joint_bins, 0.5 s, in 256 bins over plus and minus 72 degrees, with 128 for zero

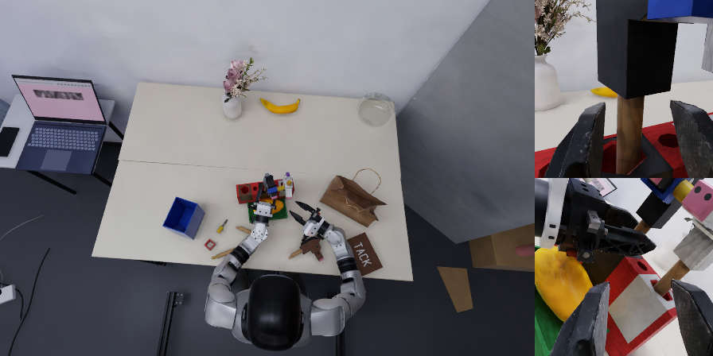R joints -25 -39 24 16 11 -34 31, 336 -60 126, 53 85 -1, 68 -42 60, 37. L joints -33 12 -38 25 -17 -21 34, 410 38 131, 97 -11 22, -11 -99 -3, 39. Camera 66 27 1124, 35 2 -93, 8 -100 1

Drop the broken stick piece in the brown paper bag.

128 128 128 128 128 128 128 108 128 128 127 127 128 130 128 132
